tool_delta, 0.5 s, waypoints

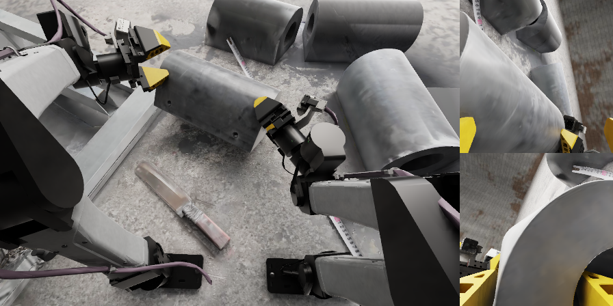R 76 397 306, -49 4 87, 39 90 18, 57. L -162 332 397, 85 23 47, 34 -92 -17, 94. Camera 559, -1 91 42, 100 2 0

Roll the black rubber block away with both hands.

R518504511494498513489 L511492518503495500501
